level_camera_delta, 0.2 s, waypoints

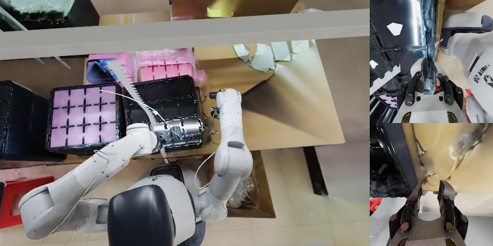R 191 989 284, -4 100 -3, 99 4 12, 38. L -118 802 100, 16 98 8, 18 5 -98, 14. Camera 1145, 0 97 24, 100 0 0

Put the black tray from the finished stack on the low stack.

R500500500500500500501 L508570498498507501486
